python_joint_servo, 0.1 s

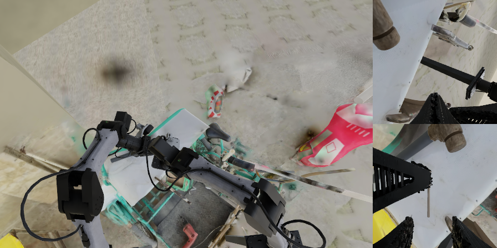R joints 50 120 100 -39 -1 66, 335 98 111, 32 40 -86, -19 -86 -47, 37. L joints -10 125 98 -65 50 1, 380 112 98, -16 -75 -64, -11 -63 77, 2. Camera 70 2 916, 47 -3 -88, -9 -100 -2
right.servo_j([0.876, 2.101, 1.752, -0.685, -0.011, 1.143])
right.gripper.move(0.037)
left.servo_j([-0.178, 2.178, 1.715, -1.141, 0.875, 0.026])
left.gripper.move(0.002)

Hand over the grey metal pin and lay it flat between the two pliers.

right.servo_j([0.876, 2.118, 1.743, -0.632, -0.005, 1.149])
left.gripper.move(0.000)
